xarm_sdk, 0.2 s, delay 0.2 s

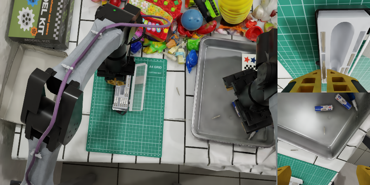R 286 -237 179, -1 0 -100, -90 -44 1, 78. L 348 72 43, -33 -1 -94, 1 -100 0, 2. Camera 143 -13 849, 21 2 -98, 10 -99 0
right.set_servo_cartesian([285.7, -237.5, 179.3, 179.5, 0.5, -64.0])
right.set_gripper_position(714)
left.set_servo_cartesian([347.7, 71.6, 43.2, 179.8, 19.4, 0.4])
left.set_gripper_position(20)

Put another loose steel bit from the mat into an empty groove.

right.set_servo_cartesian([285.9, -237.4, 179.1, 179.6, 0.5, -63.9])
right.set_gripper_position(715)
left.set_servo_cartesian([349.5, 72.4, 36.9, 180.3, 19.4, 0.4])
left.set_gripper_position(0)
